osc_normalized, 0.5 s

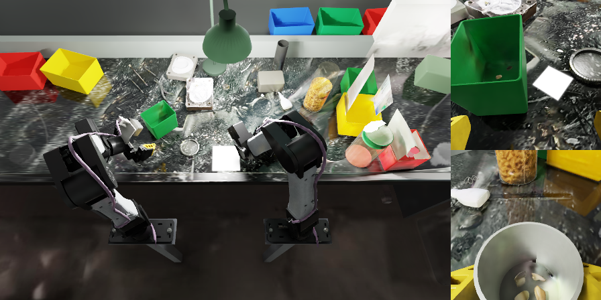R 351 -214 34, 61 -72 -34, -77 -64 0, 58. L 311 269 83, 60 -65 -47, -76 -65 -8, 94. Camera -181 -16 890, 48 0 -88, 0 -100 0

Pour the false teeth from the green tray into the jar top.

[0.000, 0.000, 0.000, 0.000, 0.000, 0.000, 0.64, 0.139, 0.073, -0.092, -0.137, -0.016, -0.004, -1.00]
